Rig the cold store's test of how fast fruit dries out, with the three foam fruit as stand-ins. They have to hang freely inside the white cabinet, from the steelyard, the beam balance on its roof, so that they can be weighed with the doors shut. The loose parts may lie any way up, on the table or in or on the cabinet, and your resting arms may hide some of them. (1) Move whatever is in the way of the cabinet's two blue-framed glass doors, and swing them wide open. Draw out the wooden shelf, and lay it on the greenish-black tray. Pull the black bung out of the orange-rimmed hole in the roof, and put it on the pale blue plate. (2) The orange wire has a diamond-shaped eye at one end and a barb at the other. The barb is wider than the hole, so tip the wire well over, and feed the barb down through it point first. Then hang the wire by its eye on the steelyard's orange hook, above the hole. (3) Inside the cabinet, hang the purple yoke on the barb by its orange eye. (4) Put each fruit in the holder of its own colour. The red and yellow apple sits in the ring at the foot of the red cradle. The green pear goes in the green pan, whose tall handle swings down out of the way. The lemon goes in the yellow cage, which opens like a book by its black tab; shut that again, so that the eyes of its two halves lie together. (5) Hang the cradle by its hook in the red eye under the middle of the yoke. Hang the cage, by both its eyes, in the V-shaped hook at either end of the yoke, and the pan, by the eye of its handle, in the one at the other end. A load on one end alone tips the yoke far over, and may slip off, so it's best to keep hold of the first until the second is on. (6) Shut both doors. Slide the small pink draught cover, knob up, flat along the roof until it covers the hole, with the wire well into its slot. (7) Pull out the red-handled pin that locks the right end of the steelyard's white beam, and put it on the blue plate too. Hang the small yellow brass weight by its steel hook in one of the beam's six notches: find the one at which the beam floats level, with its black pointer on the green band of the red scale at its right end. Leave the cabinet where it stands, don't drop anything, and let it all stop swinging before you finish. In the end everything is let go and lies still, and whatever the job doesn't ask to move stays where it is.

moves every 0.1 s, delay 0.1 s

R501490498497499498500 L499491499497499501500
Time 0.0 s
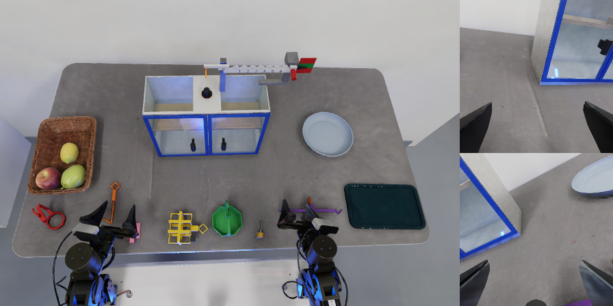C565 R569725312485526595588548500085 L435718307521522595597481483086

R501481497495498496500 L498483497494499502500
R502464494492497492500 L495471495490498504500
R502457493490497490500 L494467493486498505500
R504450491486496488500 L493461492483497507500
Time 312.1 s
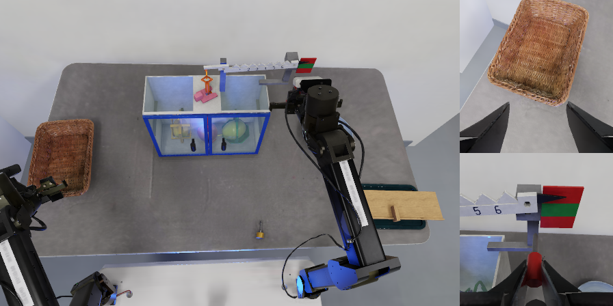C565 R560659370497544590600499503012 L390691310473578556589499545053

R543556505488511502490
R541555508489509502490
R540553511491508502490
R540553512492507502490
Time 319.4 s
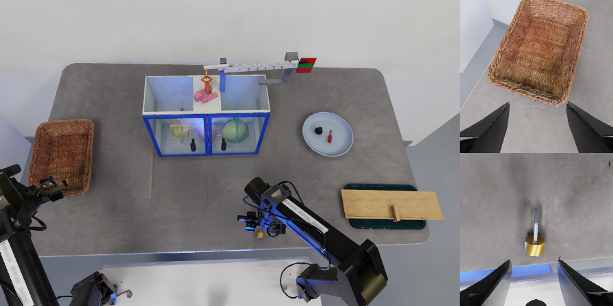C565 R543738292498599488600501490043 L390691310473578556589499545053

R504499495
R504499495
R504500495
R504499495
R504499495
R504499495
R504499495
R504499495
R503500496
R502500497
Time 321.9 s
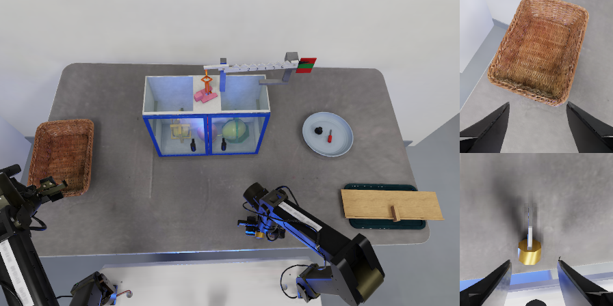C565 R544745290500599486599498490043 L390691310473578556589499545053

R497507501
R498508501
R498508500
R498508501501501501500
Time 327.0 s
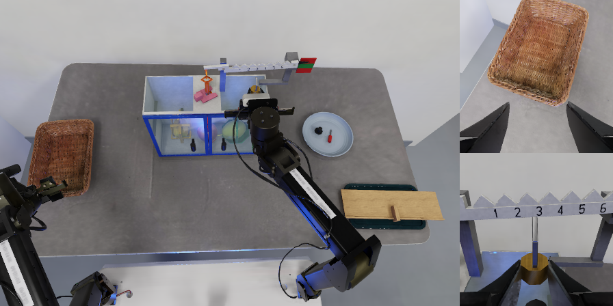C565 R531661372495518598600498505024 L390691310473578556589499545053

R500487503504500501490
R500488502504500501490
R500490502503500501490
R500490502503500501490
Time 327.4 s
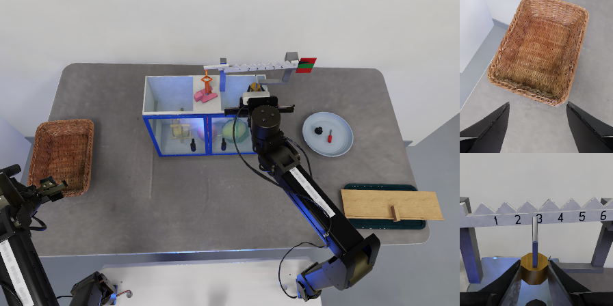C565 R531659373495516599600498505024 L390691310473578556589499545053

R500490501503500501490
R500491501503500501490
R500491501503500501490
R500491501503500501490
R500491501503500501490
R500491501503500500490
R500492501
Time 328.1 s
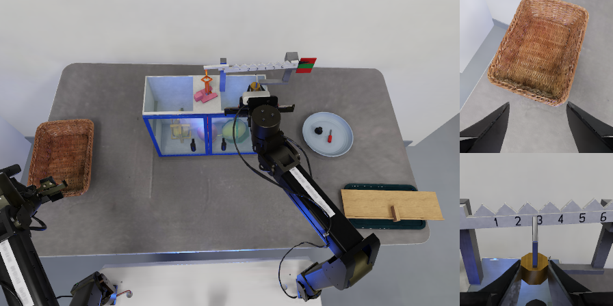C565 R531659373495516599600498505024 L390691310473578556589499545053

R500494501
R500496501
R500496501
R501497500
R501497500
R500497500
R500497500
R501497500
R501497500
R500496500
R501497500
R501496509501500501490
R502495517501500502490
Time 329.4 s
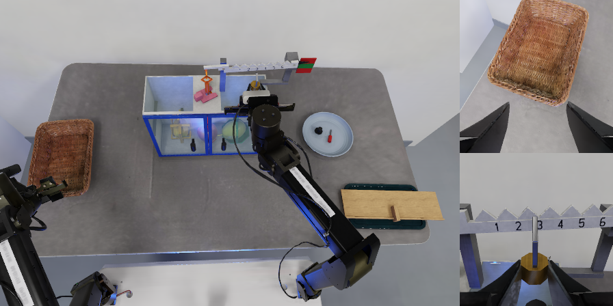C565 R531658374495514599600498505024 L390691310473578556589499545053

R502496521500500502490
R501498519
R500499513500500502490
R501502509
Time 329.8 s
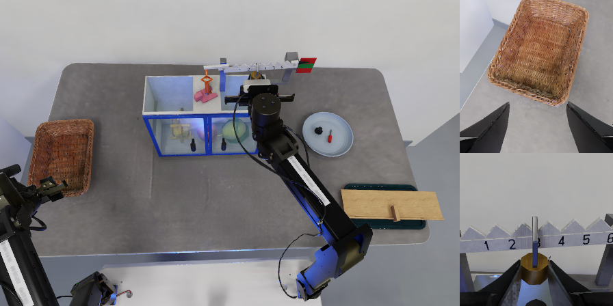C565 R531657381496514599600499505024 L390691310473578556589499545053

R501505508
R501502506
R500502503
R499504502
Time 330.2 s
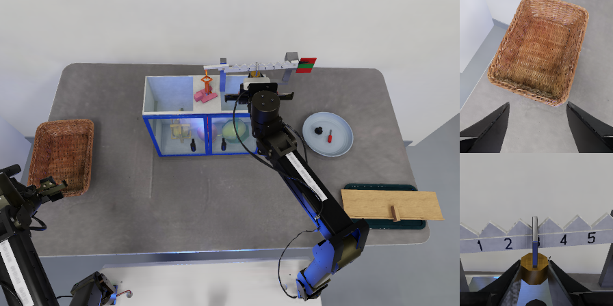C565 R532659383496515599600500504024 L390691310473578556589499545053

R500506501
R500507501
R500508501
R500508501
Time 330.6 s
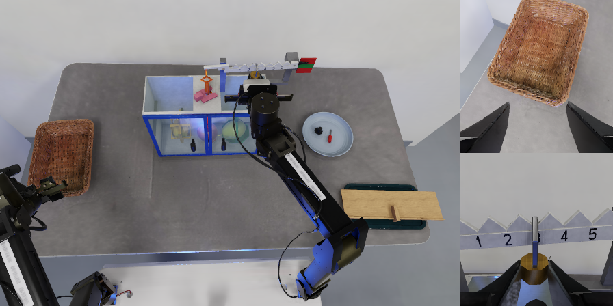C565 R532660383496513599600500504024 L390691310473578556589499545053

R500506500
R500504500
R500504500
R500504500
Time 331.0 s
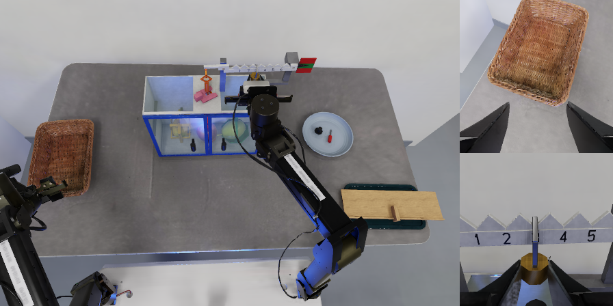C565 R532661383496513599600500504024 L390691310473578556589499545053

R500503500
R500503500
R500503500
R500503500
R500503500
R500503500
R500503501
R500502501
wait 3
R500501500499500500518
R500501500499500500518
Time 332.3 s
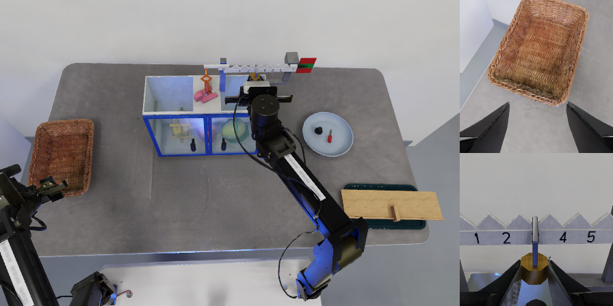C565 R532662383495514599600501505025 L390691310473578556589499545053

R500501500499500500515
hold
R500498501
R500497501
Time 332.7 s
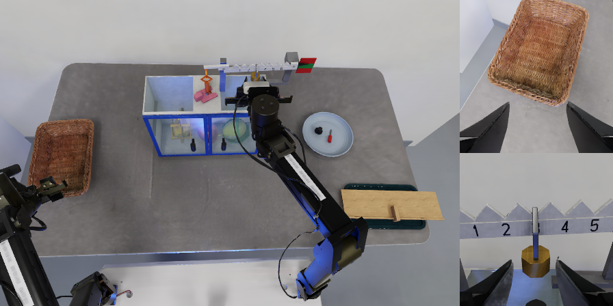C565 R532663383495515599600500505040 L390691310473578556589499545053

R500497500
R500495490
R500494482
R499493479
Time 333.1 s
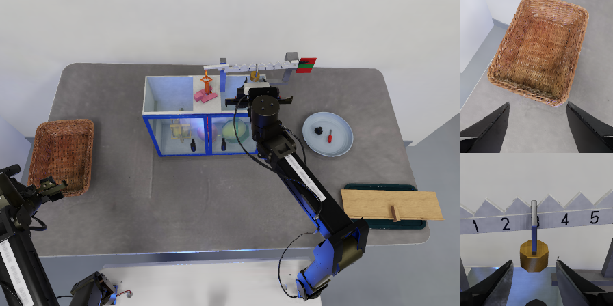C565 R532663382495516599600500505040 L390691310473578556589499545053

R501494487
R501497490
R501498490
R500497489
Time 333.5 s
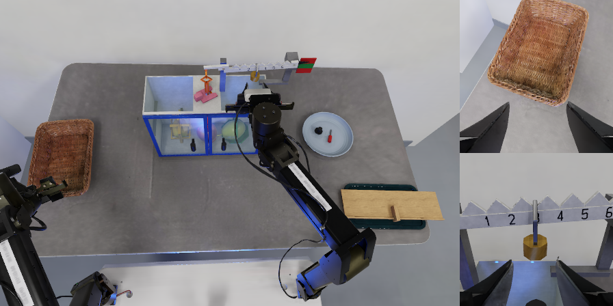C565 R532661377494515599600500506040 L390691310473578556589499545053

R501496490
R501497490
R501497490
R501496491
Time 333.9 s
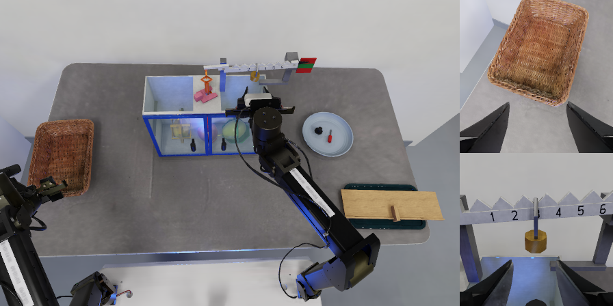C565 R532661373494515599600501506040 L390691310473578556589499545053

R501497493
R501498496
R501498498
R501498498
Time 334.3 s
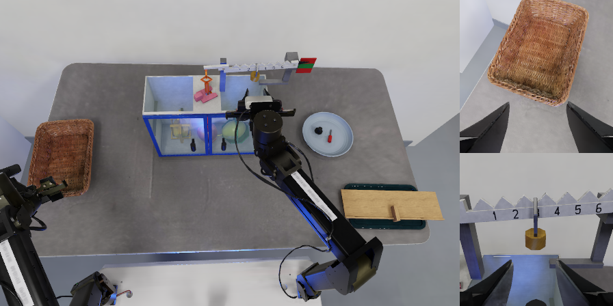C565 R532660371494515599600501506040 L390691310473578556589499545053

R501498498
R501498498
R501498498
R501498498
R501498499
hold
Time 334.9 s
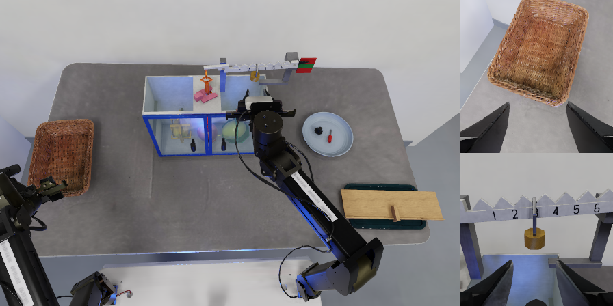C565 R532660371495515599600500505040 L390691310473578556589499545053

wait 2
R500499509
R499500517501500499500
R499500521
R499499519
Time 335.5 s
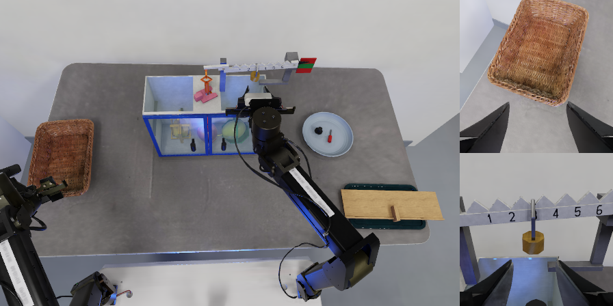C565 R532661375496515599600500504040 L390691310473578556589499545053

R499497515501498499500
R499497509
R498497508
R498497509
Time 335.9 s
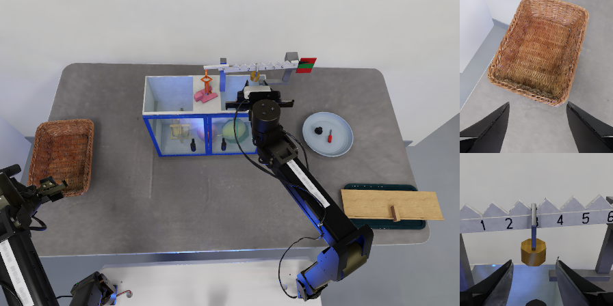C565 R532661379496515599600500505040 L390691310473578556589499545053

R499499510
R500500509
R499500509
R499499508
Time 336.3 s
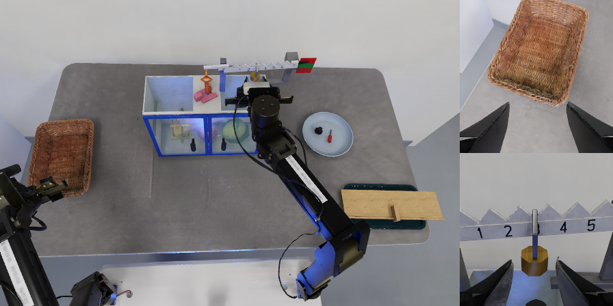C565 R532661382495514599600500505040 L390691310473578556589499545053

R499499505
R499499503
R499500502
hold
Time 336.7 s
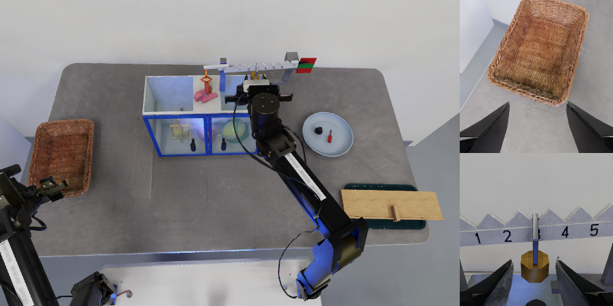C565 R532661383495514599600500505040 L390691310473578556589499545053

hold
hold
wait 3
R500498500501499499460
R500499500500499500460
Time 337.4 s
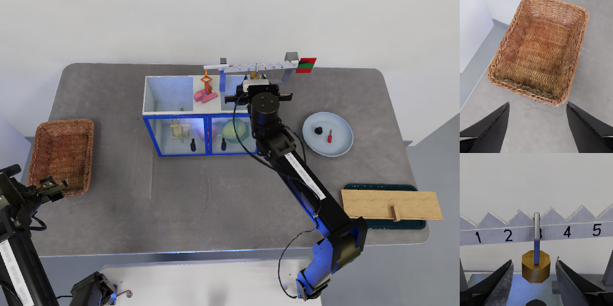C565 R531661384495514599600499506033 L390691310473578556589499545053

R500499500500500500474
R500500500500500500477
R500500500500500500477
R500499500500500500477
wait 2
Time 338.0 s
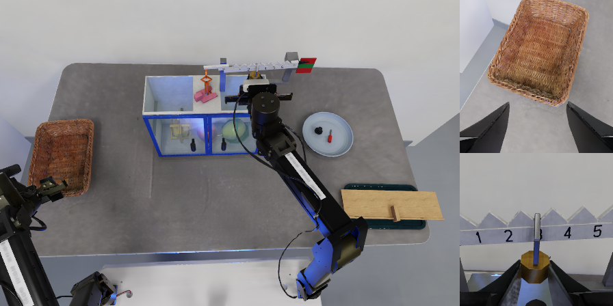C565 R531661384494515599600499506024 L390691310473578556589499545053

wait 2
R500491500
R501483500
R509486500
R518493499
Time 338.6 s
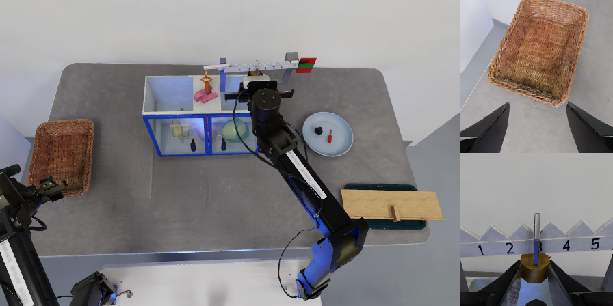C565 R532658384494515599600499506024 L390691310473578556589499545053

R523498499
R522497499
R513497499
R509502499
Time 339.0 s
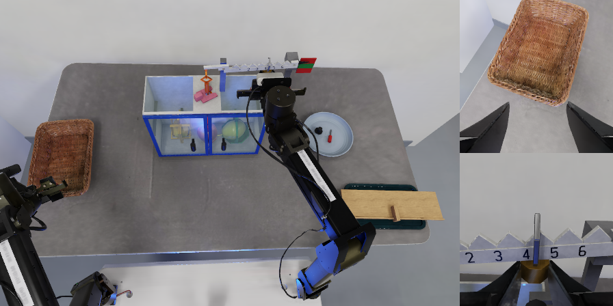C565 R540656385495515599600499505024 L390691310473578556589499545053

R507506498
R506503499
R503502499
R500502498
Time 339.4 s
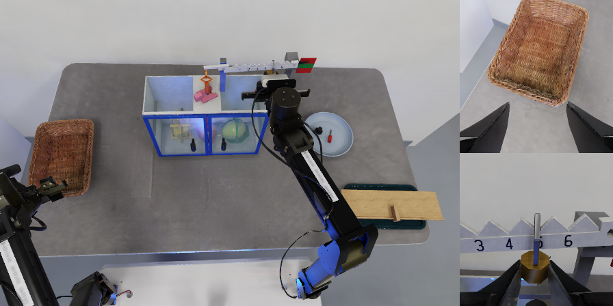C565 R542659385495516599600498506024 L390691310473578556589499545053

R500504498
R500502499
R500504499
R500507499
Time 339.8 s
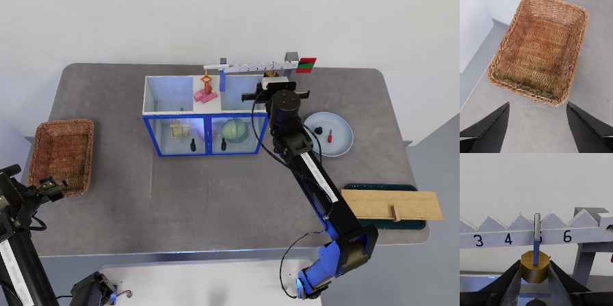C565 R542660385494515599600499506024 L390691310473578556589499545053

R500508499
R500505499
R500502499
hold
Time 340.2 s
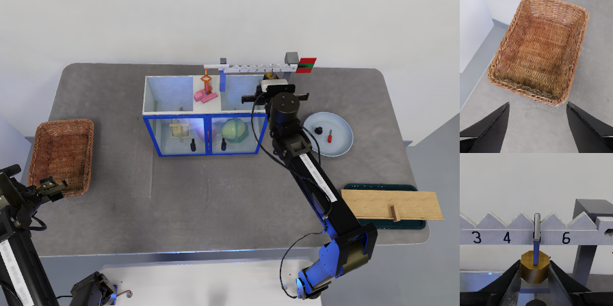C565 R542662385495515599600499506024 L390691310473578556589499545053

hold
hold
hold
hold
hold
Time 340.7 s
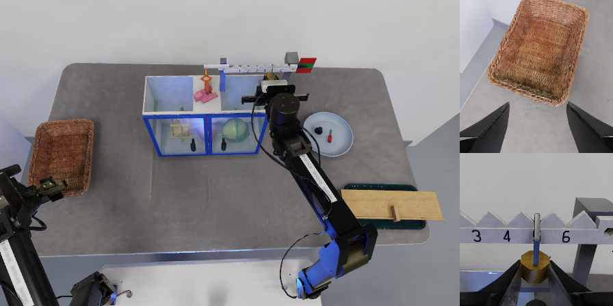C565 R542662385494515599600499506024 L390691310473578556589499545053

hold
hold
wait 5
R500500500500500500518
R500500500500500500518
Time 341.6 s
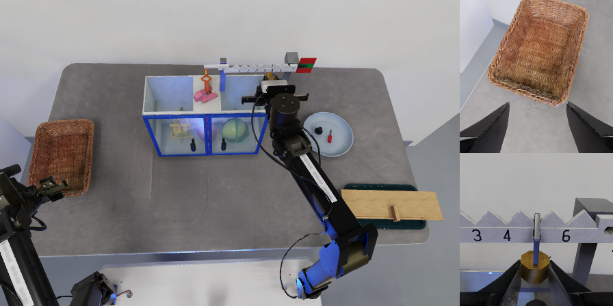C565 R542662385494514599600499506025 L390691310473578556589499545053

R500500500500500500515
hold
hold
hold
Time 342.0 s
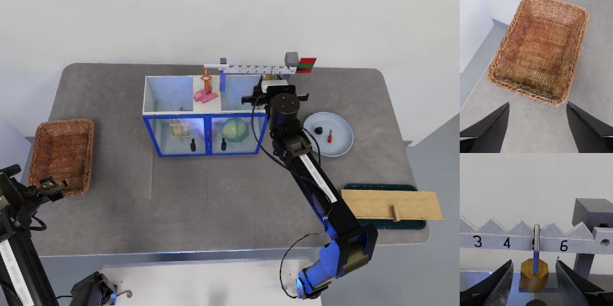C565 R542662385494514599600499506040 L390691310473578556589499545053

hold
R500499490
R500498482
R500496480
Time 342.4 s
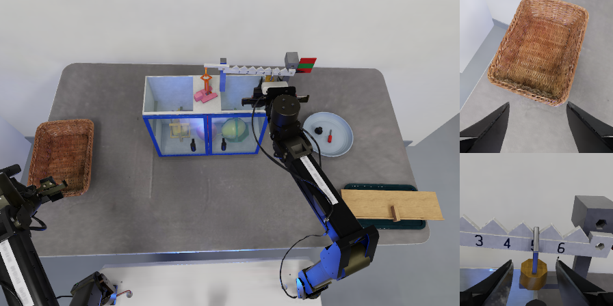C565 R542662382494515599600499507040 L390691310473578556589499545053

R501498488
R501501491
R501502491
R501500490
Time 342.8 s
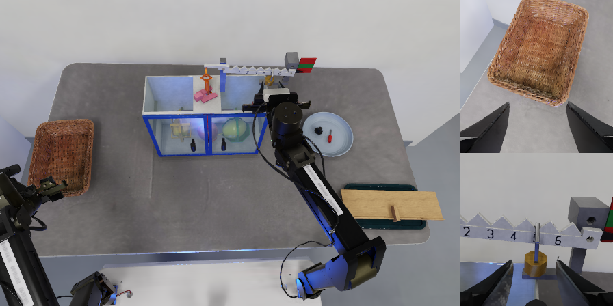C565 R542661377493514599600499507040 L390691310473578556589499545053

R501499491
R501501492
R502502492
R502501492
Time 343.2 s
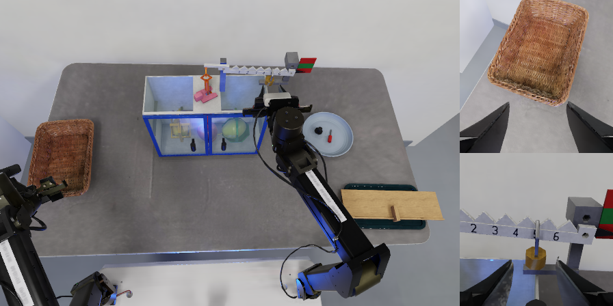C565 R542660374493514599600499507040 L390691310473578556589499545053

R501501494
R501501497
R501502499
R501502500
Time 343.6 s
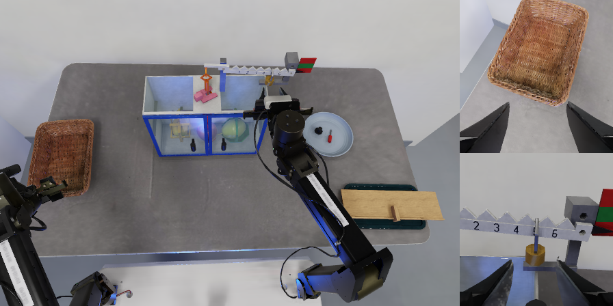C565 R543660372493513599600499507040 L390691310473578556589499545053

R501502500
R501502500
R501502500
R501502500
R501502500
hold
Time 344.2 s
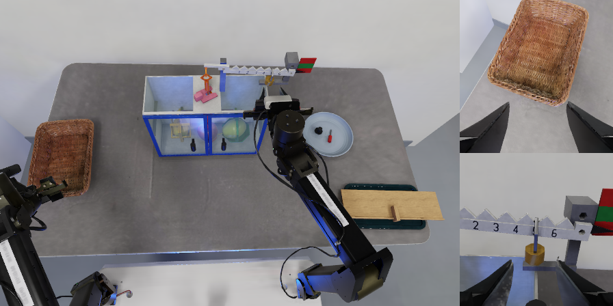C565 R543660372494514599600499507040 L390691310473578556589499545053

hold
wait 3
R500503508
R499507516
R500504513
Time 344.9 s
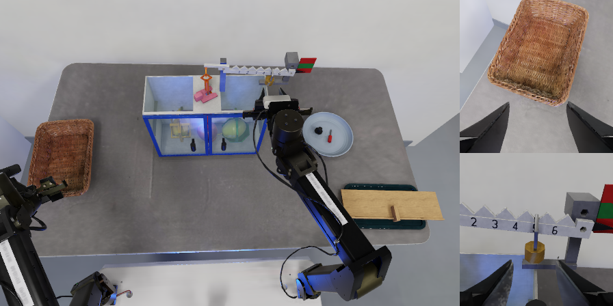C565 R543662374494515599600498506040 L390691310473578556589499545053

R500499512
R500496513503499501500
R500499514
R500498509
